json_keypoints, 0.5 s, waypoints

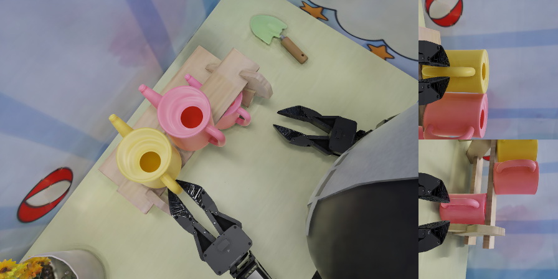R 190 -98 80, 93 34 -12, 34 -94 0, 29. L 263 171 208, 98 -15 -9, -15 -99 0, 14. Camera 210 140 764, 11 -14 -98, -77 -64 0
{"right": {"points": [77.6, -138.2, 94.0, 181.3, -74.6, 79.7, 198.0, -120.8, 79.8]}, "left": {"points": [144.4, 188.6, 218.8, 260.0, 154.1, 207.7, 265.1, 187.7, 207.6]}}

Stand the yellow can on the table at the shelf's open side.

{"right": {"points": [77.3, -138.0, 94.0, 180.8, -73.8, 79.6, 197.9, -121.2, 79.7]}, "left": {"points": [145.2, 188.8, 231.9, 262.0, 161.6, 221.5, 264.9, 181.4, 221.5]}}
